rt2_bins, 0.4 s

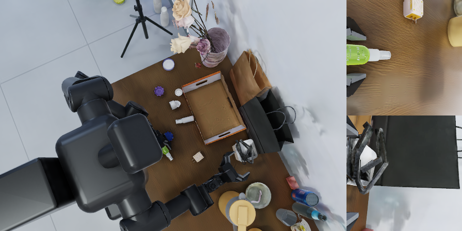R 456 -232 163, 95 14 -26, 14 -99 0, 107. L 137 -24 16, 14 -71 -69, -98 -19 0, 57. Camera 183 -98 1488, 5 15 -99, 90 -43 -2

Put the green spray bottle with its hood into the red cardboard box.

0 128 128 128 128 128 128 1 128 128 133 128 128 128 129
